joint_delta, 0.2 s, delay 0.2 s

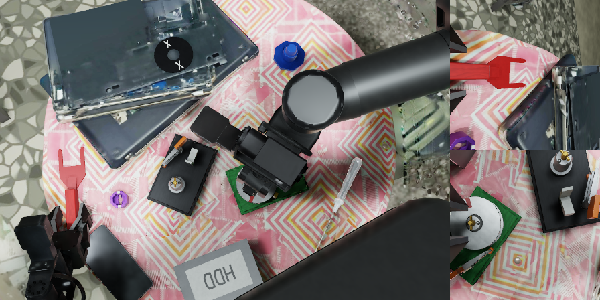R joints -54 -38 91 -114 -130 40 -76, 237 -68 104, 1 0 -100, 50 -87 0, 29. L joints -10 67 -68 -98 58 -11 20, 346 288 25, 71 -25 -66, -32 -95 0, 43. Camera 153 42 910, 19 -9 -98, -44 -90 0

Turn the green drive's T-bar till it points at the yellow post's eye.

R514518512537534496525501 L496555507422521520521502
